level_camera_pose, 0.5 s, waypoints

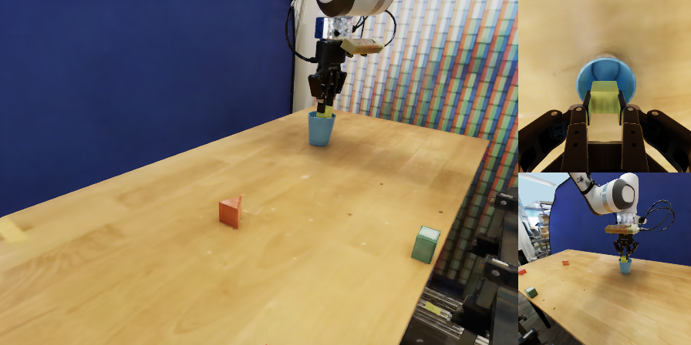R 182 217 881, 1 100 -1, 72 0 70, 31. Camera 323, 1 43 90, 100 -3 0
R545554470501600499572500570031

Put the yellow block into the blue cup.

R545560472500600500572500570000
